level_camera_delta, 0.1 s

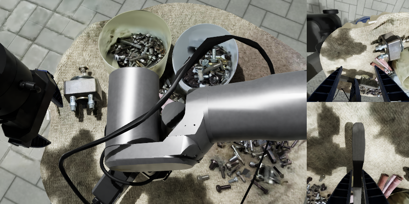R -20 701 135, 0 100 0, -80 0 61, 20. L -186 629 195, 20 98 -4, 22 -1 98, 69. Camera 767, 0 94 35, 100 0 0

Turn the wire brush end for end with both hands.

R504498494500484500480 L500500500500500500501
